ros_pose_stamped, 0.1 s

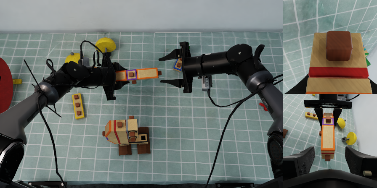R 359 -70 196, 19 81 -56, 90 9 43, 58. L 368 58 135, 38 -58 -72, 91 10 40, 31. Camera -7 -3 852, 40 0 -92, 1 -100 0
right_pose: {position: {x: 0.3591, y: -0.0699, z: 0.1956}, orientation: {x: -0.518, y: -0.716, z: -0.433, w: 0.180}}
right_gripper: {position: 0.0582}
left_pose: {position: {x: 0.3683, y: 0.0585, z: 0.1348}, orientation: {x: 0.669, y: 0.642, z: -0.071, w: 0.369}}
left_gripper: {position: 0.0313}

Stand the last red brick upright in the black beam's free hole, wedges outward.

right_pose: {position: {x: 0.3630, y: -0.0634, z: 0.1866}, orientation: {x: -0.522, y: -0.715, z: -0.422, w: 0.194}}
right_gripper: {position: 0.0584}
left_pose: {position: {x: 0.3704, y: 0.0594, z: 0.1348}, orientation: {x: 0.663, y: 0.647, z: -0.066, w: 0.371}}
left_gripper: {position: 0.0000}
